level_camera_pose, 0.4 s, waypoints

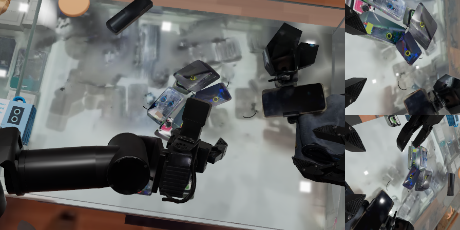R 285 906 232, -52 75 42, 64 1 77, 74. L 74 1005 280, 28 83 48, 93 -11 -35, 75. Camera 1061, 0 95 32, 100 0 0
R571726308448575542564501577074 L519751320528583548593489465075

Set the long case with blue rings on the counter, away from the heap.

R571726308448575542564500577074 L517752339539582543583489445075
